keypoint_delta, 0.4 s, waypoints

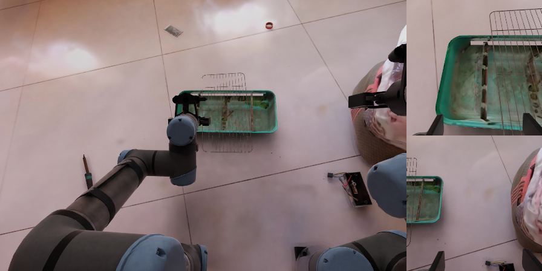R 357 533 344, 1 88 47, 100 2 -6, 88. L -132 793 490, -5 80 60, 100 7 -1, 88. Camera 962, -9 88 46, 99 11 0

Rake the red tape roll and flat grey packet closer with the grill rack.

L570560434511477520511489519
